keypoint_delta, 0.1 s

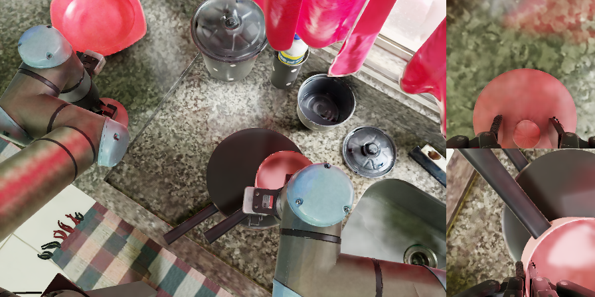R 120 769 99, 1 100 7, 11 -7 99, 6. L -299 881 344, 0 100 0, 92 0 -39, 51. Camera 1108, 0 96 29, 100 0 0

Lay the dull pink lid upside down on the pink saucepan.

R455512530500499506498500494 L500500500462500515538500483
